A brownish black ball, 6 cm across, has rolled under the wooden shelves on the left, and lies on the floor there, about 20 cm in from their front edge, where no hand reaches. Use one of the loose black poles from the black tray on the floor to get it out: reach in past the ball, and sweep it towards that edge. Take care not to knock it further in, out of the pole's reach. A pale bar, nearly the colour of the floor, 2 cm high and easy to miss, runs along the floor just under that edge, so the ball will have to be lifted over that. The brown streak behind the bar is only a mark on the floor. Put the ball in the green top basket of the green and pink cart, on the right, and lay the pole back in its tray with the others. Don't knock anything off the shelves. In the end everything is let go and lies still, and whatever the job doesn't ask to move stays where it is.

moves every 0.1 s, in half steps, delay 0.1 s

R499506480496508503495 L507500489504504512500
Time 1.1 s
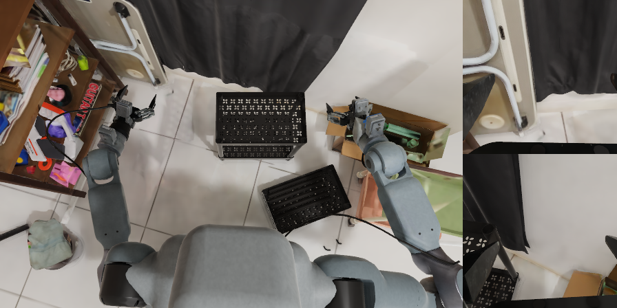C577 R594766358484557580597497522101e632718210 L427765369529525592595505469102e422761211

R501514460495516505495 L511502476507510523500
R495522444491520505490e506478469 L516504468508514531494
R494522438489524506492e510466472 L518504465509514535494
R494518438490522503489 L521504463509514535492
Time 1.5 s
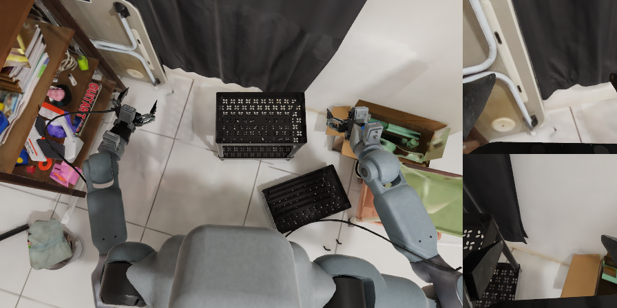C577 R595769351492560579600501509094e632717206 L429765365531526592590523463099e418758206

R489522437491522505493 L521502463509514535495
R492520439491524507489e501484476 L519502463509514535494
R491520437491522507493e508472483 L521502463509514535500
R493520436491522505489 L521504463509514533495
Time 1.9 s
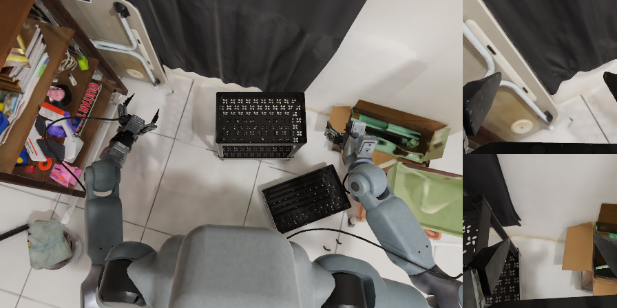C577 R595773339503565576599505491082e632715200 L432766358533528590577547458091e413753199

R491524437491524505493 L521502463509516533500
R490522441491524507489e492504483 L519502463509516535495
R488524441491522507492e496500486 L519502463511514535500
R488528441491522505489 L521502463510514533494
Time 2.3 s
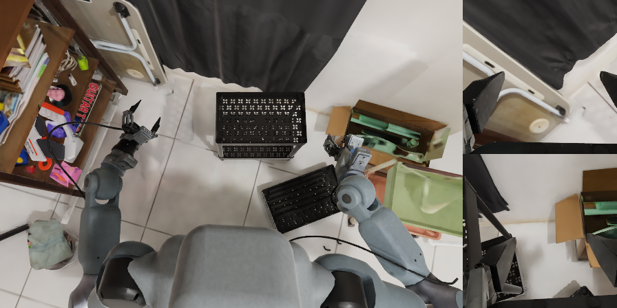C577 R595777327514570570596508474070e630716196 L435766351534530589558567455086e407747193

R484532440489522508492 L521504463509514533500
R482534442489522508489 L519502463509514535494
R485534446491522507492 L521502463509516535500
R481536448493522507492 L523502463509516533494
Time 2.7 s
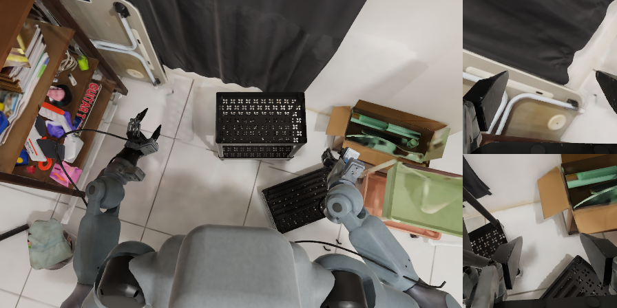C577 R593784315522576561590509458058e626721193 L438767344535533588535582455080e404741187

R481536450493522505500 L521502463509514533500
R477542449491520507494 L521502463509514533494
R478540455491520507500 L523500463510516533500
R478542457493520505495 L521500463510516533495
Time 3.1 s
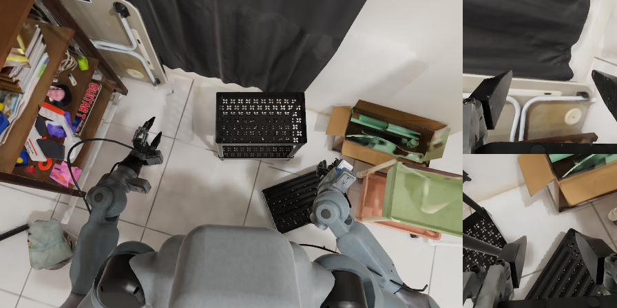C577 R590791305528580553582509444050e619729189 L442767337535535587509591459073e400735182

R476544459493518505500 L521504463509514533500
R474548457491518505495 L521502463509514535494
R477548461493518505500e447542481 L523502463509514533500
R475550461493518505494e443540479 L521502463509514533494
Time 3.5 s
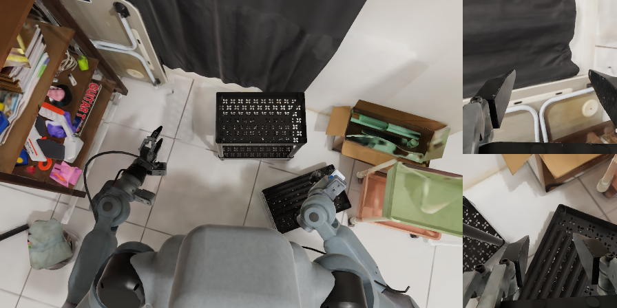C577 R586800297532583545574509433045e611736187 L445768330534538586481592466067e398728177

R476552457491520505500 L521502463509514533500
R474552459491518505494 L521500463509514533495
R475550461493518505500 L521500463509514533500
R475550461493518505495e436528474 L521502463509514533494
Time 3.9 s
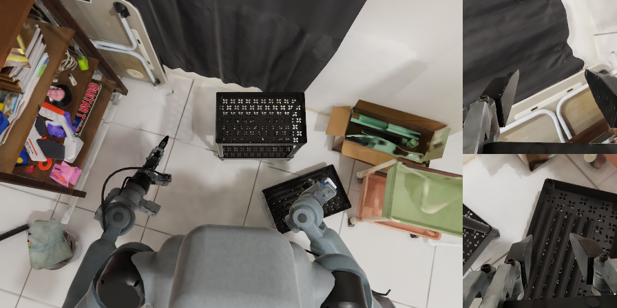C577 R581809289534587537564507423039e601743183 L448768323532541585456586475061e395720173

R474550459493518505500e427526469 L521502463509514533500
R476552455491518505495 L521502463509516533494
R480550456490518503500 L521502463508516531500
R476550459490518503494e435516479 L521502463508514531494
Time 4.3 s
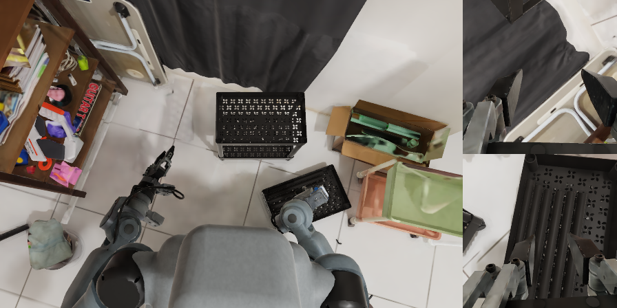C577 R576818282536589528553506415033e589748179 L452769316530543585433573487055e393713171

R474550459493518505500e430514475 L521502463508512531500
R484534470495512505500 L515502476505508520500
R491528475494508503500 L513502480504508516500
R489526479496510503500 L509500481504508518500
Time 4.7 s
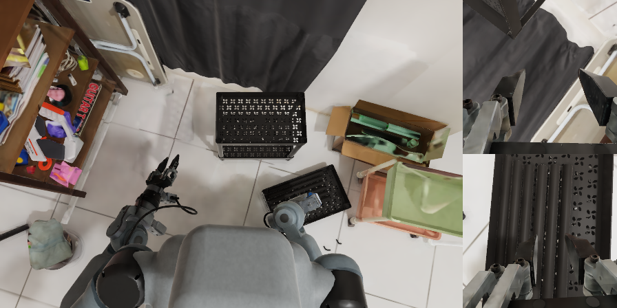C577 R572826276535591521545503411029e579750176 L455769310529544585420560496050e391708170

R487528478496510503500e469504492 L511502478504506516500
R489522479496508501500e473504494 L508502485504506514500
R492518483496506501495 L506504487502504512495
R494516487496506501495 L505500489501504510495
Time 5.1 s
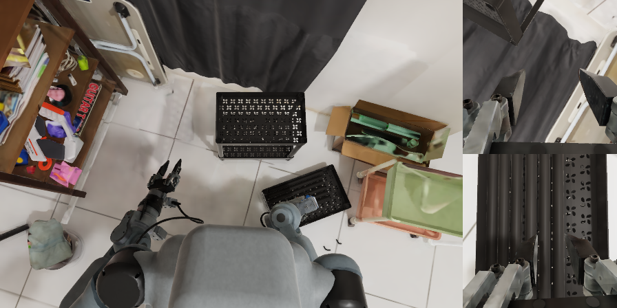C577 R570830272536592517539502408028e575751175 L456769307527545585413550502050e390705170

R492514487 L507498489503504508500
R492512489498504502500 L507500489503504508500
R493512491498504502500 L507502489501502508500
R492514489498506502500 L505500491501502508500
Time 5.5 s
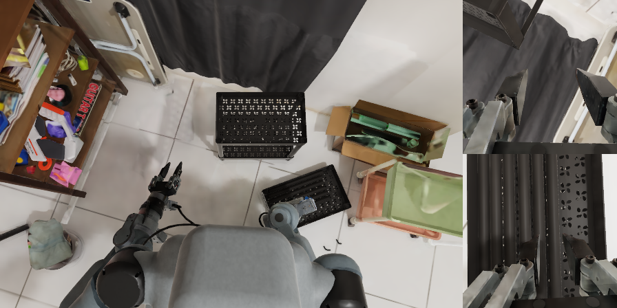C577 R569833270535592515536501407024e573751175 L457770305527545585410544505046e390703169

R497510490 L505500493
R499504494
Re508500503
Re509500505
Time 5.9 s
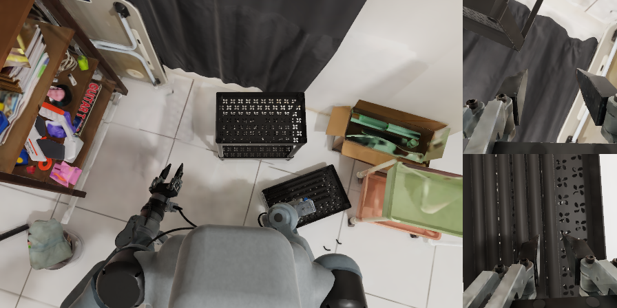C577 R568834269535593513534501406024e572751175 L458770304526545585409542506046e390703169

hold
hold
hold
R506524503500498500500
R515548504
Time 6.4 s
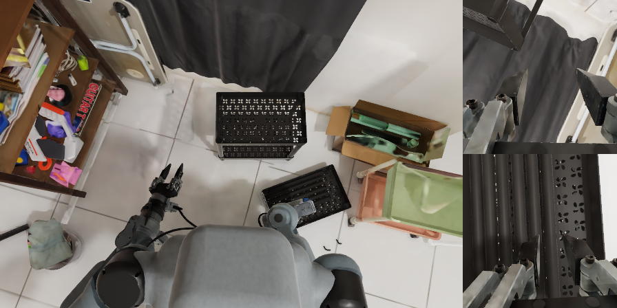C577 R568835269535593513535501406024e573751175 L457770304526545585409542506046e390703169

R521558503498496498500
R523554503
R516538502
R514530502e520502513
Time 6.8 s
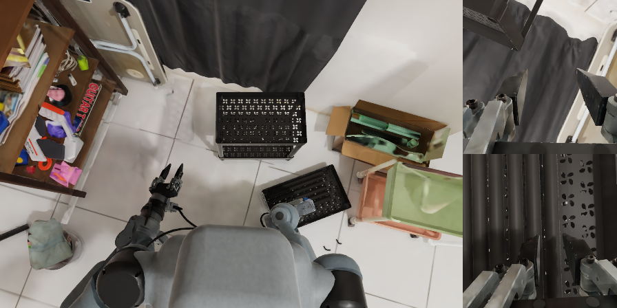C577 R571845270535593514537500407024e575752177 L457770304526545585409542506046e390703169

R513526504e524502515
R513524506
R508520503
R508516501
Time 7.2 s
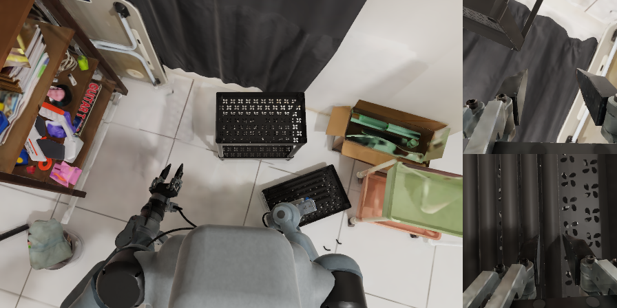C577 R573849270535593513536500407024e577753179 L457770304526545585409542506046e390703169

R508514503
R508514503
R509514505e517500510
R508512503e519500509
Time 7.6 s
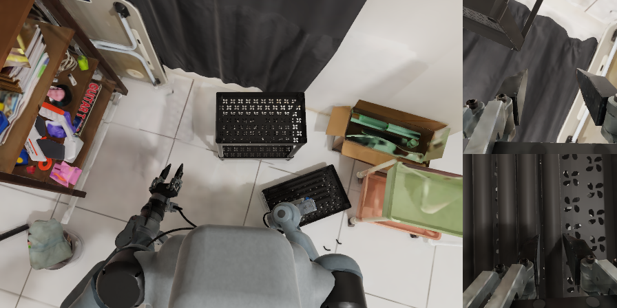C577 R574853271535593513536500407024e578753180 L457770304526545585409542506046e390703169

R506506503500498500475
R502504500500498500475
R500504498500500500483
R500504498500500500483
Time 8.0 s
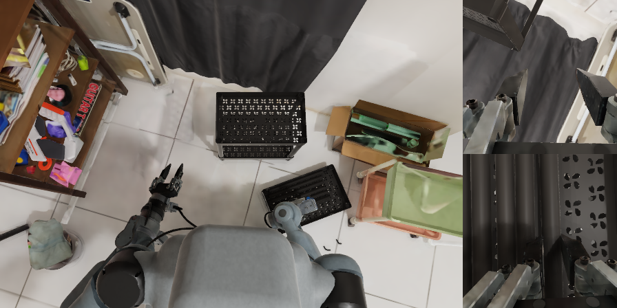C577 R575853271535593514536500407017e580753182 L457770304526545585409542506046e390703169

R500504498500500500483
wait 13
R500478498
R500454498
R498434502
R498426502502498500490
R485426508508492503490
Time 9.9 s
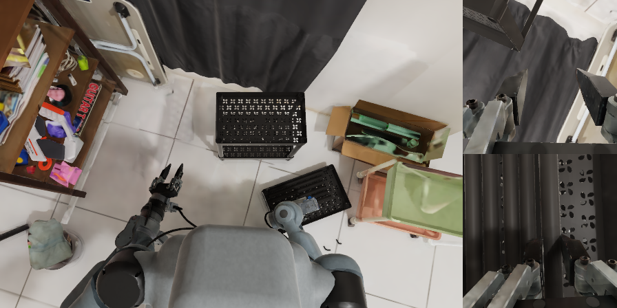C577 R575846271535593513536499407017e581752180 L457770304526545585409542506046e390703169

R473430512515488506490
R461436511519484509490e507464451
R453440512522482511490e507460449
R453442510521482509490
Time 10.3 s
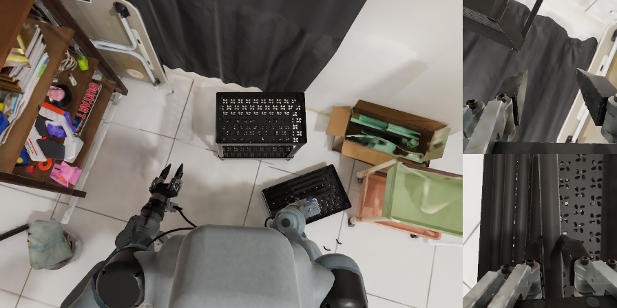C577 R569831274529592526544511411017e584746173 L457770304526545585409542506046e390703169

R455442512523480509490
R451442511524480511490
R453442508521480509490
R451442511521482509490
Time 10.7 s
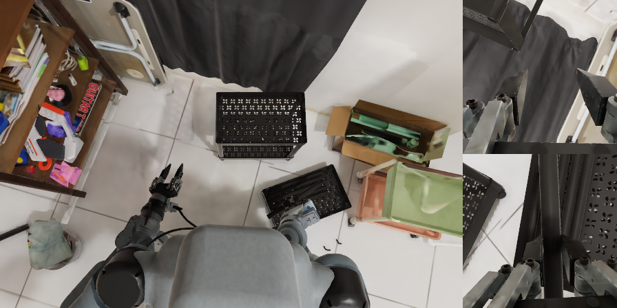C577 R560820277518588545555529421017e589737166 L457770304526545585409542506046e390703169

R451442511521482509490
R453442508522480511490
R453442510522480511490
R455444510521482509490
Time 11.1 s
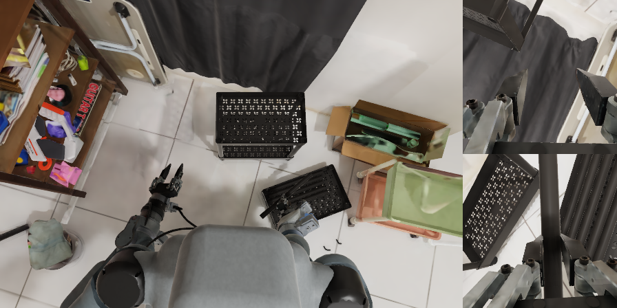C577 R550808280505580560562544435017e596728162 L457770304526545585409542506046e390703169

R451444511521482509490
R451446511519482509490
R452446515517482510490
R450448519516482512490
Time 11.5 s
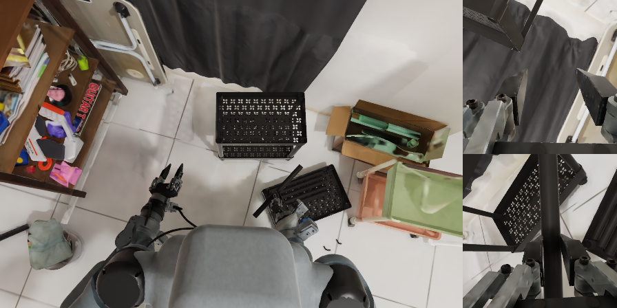C577 R542798283494571570566556449017e602722161 L457770304526545585409542506046e390703169

R448450521516480512490
R449452523513480510490
R447452527513482510490
R446452534512482513490
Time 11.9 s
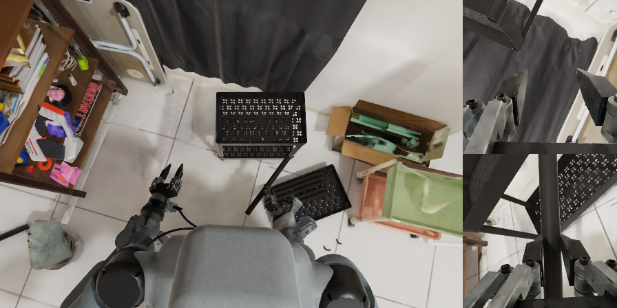C577 R531788288477561576566567466017e607721165 L457770304526545585409542506046e390703169

R446456534510482513490
R449456539508482511490e498534527
R447460539506484511490
R450460545508486511490
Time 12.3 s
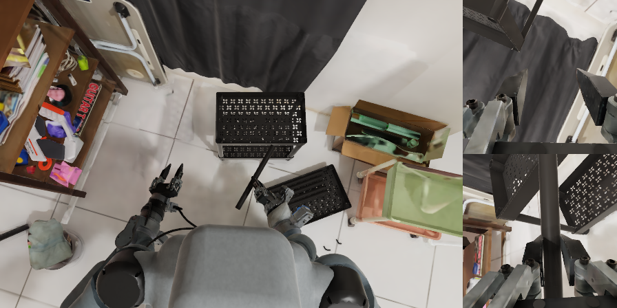C577 R520780294463555575564574478017e607727170 L457770304526545585409542506046e390703169

R447464543506484511490
R445470542502484512490
R446472546501486510490
R444478546501486508490
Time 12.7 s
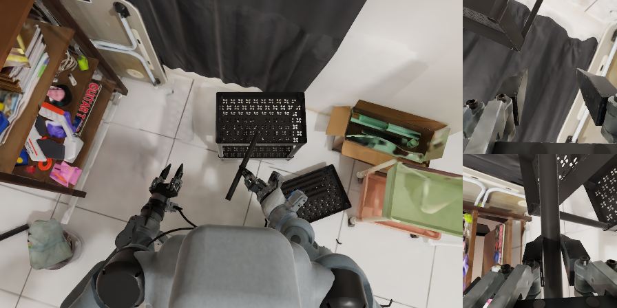C577 R509773302450550571559579486017e604737179 L457770304526545585409542506046e390703169

R444484546499486508490
R444490548497486506490
R444494550497488504490
R444498548497488504490
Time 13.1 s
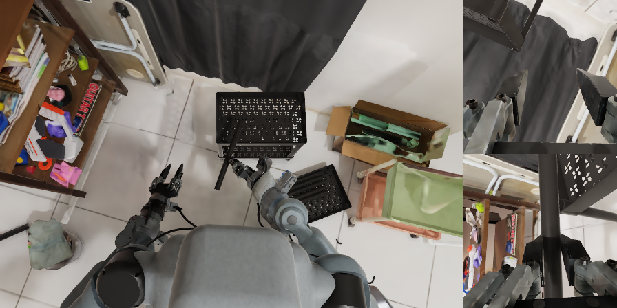C577 R499771310442548565556582490017e598748190 L457770304526545585409542506046e390703169

R444504546495488505490
R446512548492490501490
R444514548492490501490
R444516546492490501490
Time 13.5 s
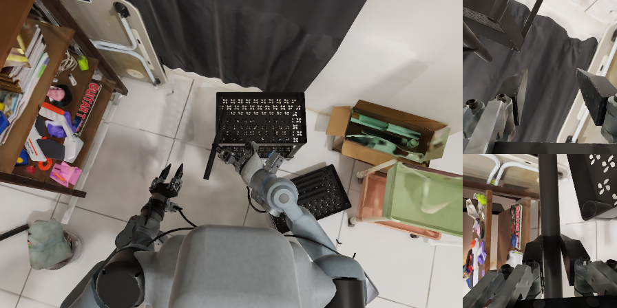C577 R486771320435550558555583490017e589759208 L457770304526545585409542506046e390703169

R446520546490492499490e479516596
R446520546490492499490e488506603
R450520547492492499490
R468514531494494499490
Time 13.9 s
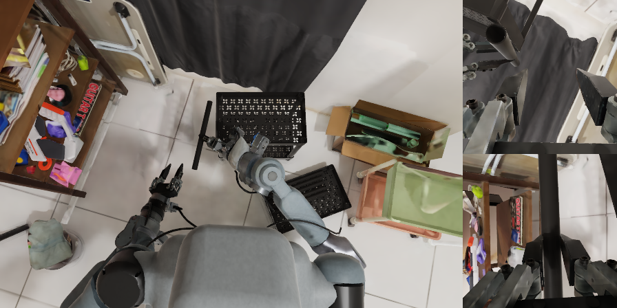C577 R475775329431553550555583488017e583762225 L457770304526545585409542506046e390703169

R473512524494494499490e502494558
R471512524494494499490e507488564
R473512528496496499490
R480512519
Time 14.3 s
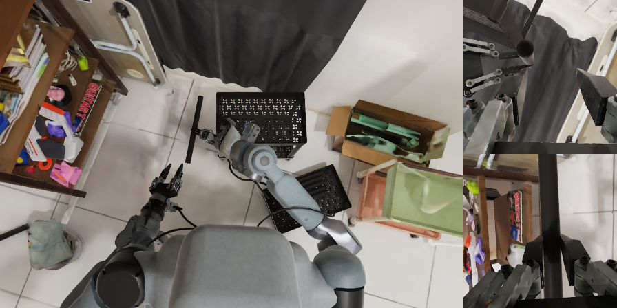C577 R468777334430555545556582487017e582761237 L457770304526545585409542506046e390703169

R482508513496498501490e505490538
R483508512e514486541
R490506515500496498490
R491508509
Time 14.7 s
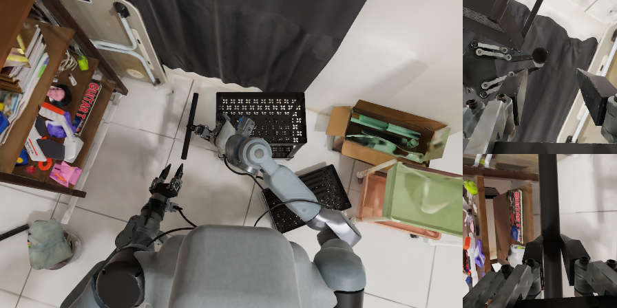C577 R465778337429556543556582486017e581760244 L457770304526545585409542506046e390703169

R489504510498498500490
R485502506e504490528
R487502508498498500490e508488531
R497504506
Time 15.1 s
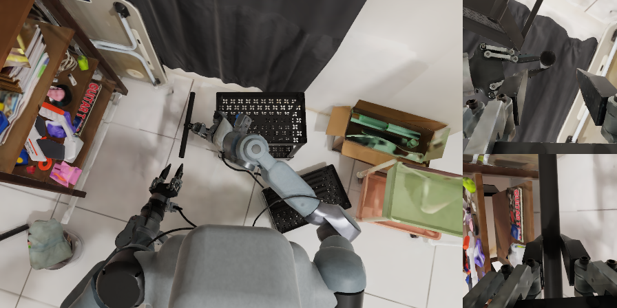C577 R462779339428556541556582485017e581759248 L457770304526545585409542506046e390703169

R501504504
hold
hold
hold
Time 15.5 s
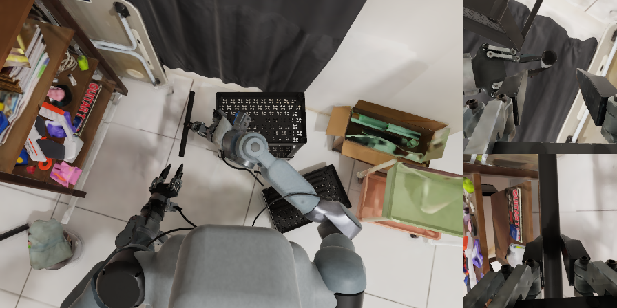C577 R462779339428557540556582485017e582758249 L457770304526545585409542506046e389704170

hold
L505506520498502500493
L509512539496502501493
L507506533498500500495
L505508526500500500490
L507516523500500500491
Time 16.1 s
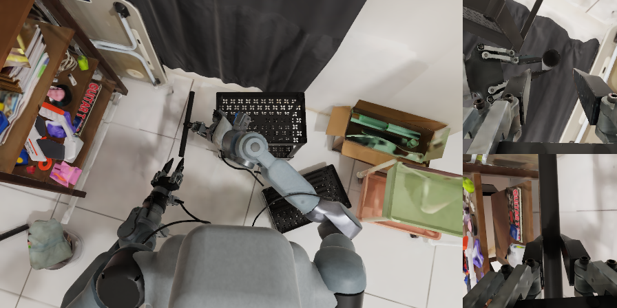C577 R462779339428557540556582485017e582758249 L459771309527547584409542506038e389710174

L507516525500500500493
L507514521
L504512518
L504510514
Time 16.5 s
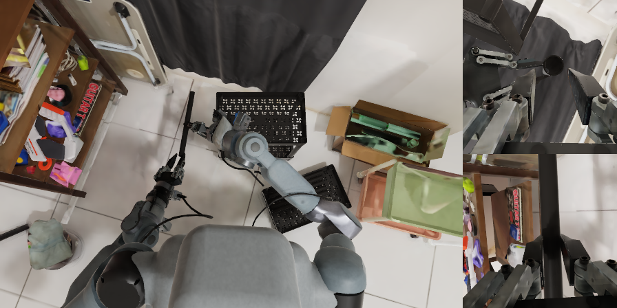C577 R462779339428557540556582485017e582758249 L460773313527547584409542506030e389716177

L504510512
L504510512
L504510514
L501508510
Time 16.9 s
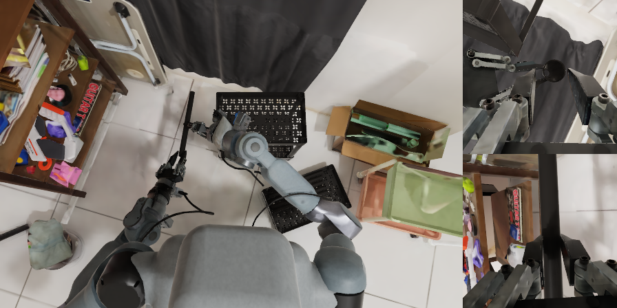C577 R462779339428557540556582485017e582758249 L461775316527547584409542506030e389720179

L501504504500500500470
L500504500500500500470
L500502500500500500480
L500502500500500500483
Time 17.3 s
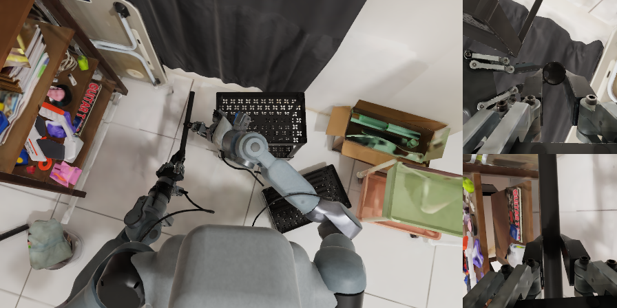C577 R462779339428557540556582485017e582758249 L461775317527547584409542506018e390721180

L500502500500500500483
L500502500500500500483
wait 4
R500498500500500500528
R500498500500500500528
R500498500500500500524
R500500500500500500507
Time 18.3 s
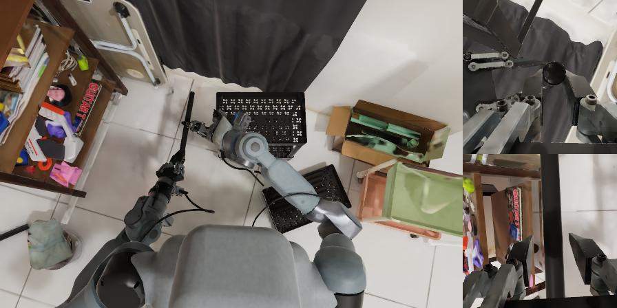C577 R462779340428557540556582485040e582758250 L461776317527547584409541506018e390721180

hold
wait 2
R505496495 L488518500
R511492492 L474536501
R517490492 L464558499497490504490
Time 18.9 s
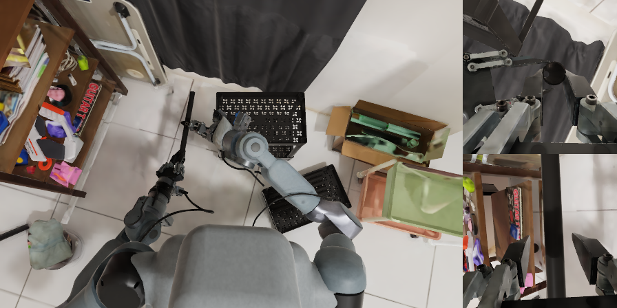C577 R462778339428556540556582486044e582758249 L460777317527546585410542506018e390722180

R517490492 L463566497497484506490
R515490492e523490503 L477568495497478508490
R515490490e523490503 L477572495498472512490
R515490492 L487570494497470510490
